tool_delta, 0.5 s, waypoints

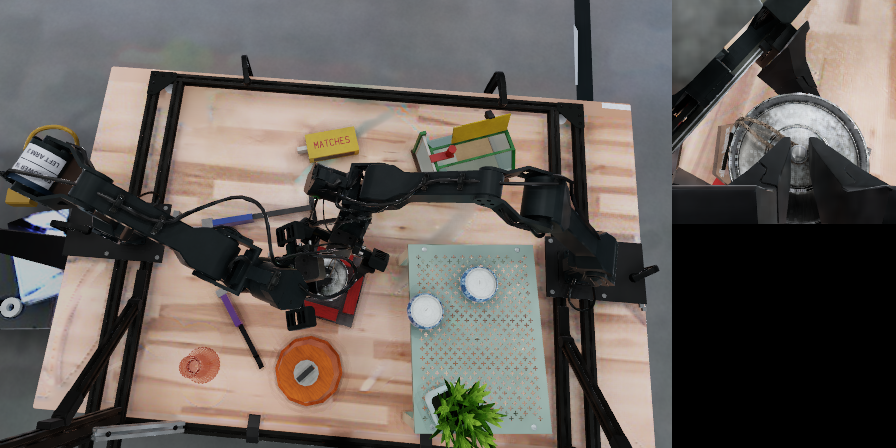R -10 910 130, -37 50 -78, 91 2 -41, 75. L -15 864 125, 69 72 10, 14 0 -99, 9. Camera 1005, 1 97 25, 100 -1 0

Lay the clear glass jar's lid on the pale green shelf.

R503501501500501502486 L513511453500501500491
